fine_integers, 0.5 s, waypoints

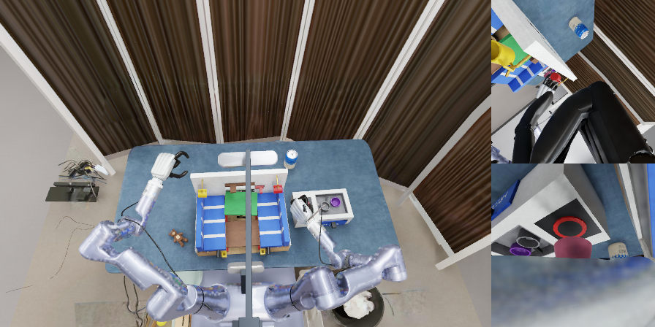R 409 -279 170, 57 -34 -74, 52 85 1, 40, tips -20 91 127, -33 123 146, -31 77 88, -46 80 76, -61 81 63. L 504 232 377, 20 -87 -45, 78 -13 61, 51, tips 22 88 122, 42 131 141, 32 81 73, 48 82 65, 64 82 55. Camera -92 9 1389, 51 -2 -86, -3 -100 0
40933,-27869,17006,6657,23312,-2423,3954,-1951,9054,12655,-3288,12250,14562,-3089,7742,8814,-4618,7956,7563,-6117,8123,6342,50396,23216,37698,17786,10246,-3740,5136,2154,8766,12247,4210,13104,14111,3187,8135,7340,4840,8195,6522,6432,8209,5542

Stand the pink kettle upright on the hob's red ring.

42344,-29317,12877,7320,23506,-2645,0,-1972,9002,12723,-3289,12264,14565,-3084,7745,8803,-4618,7956,7563,-6114,8125,6336,50376,23196,37693,17798,10232,-3733,5463,2131,8811,12192,4210,13058,14106,3183,8138,7334,4839,8195,6521,6432,8209,5541
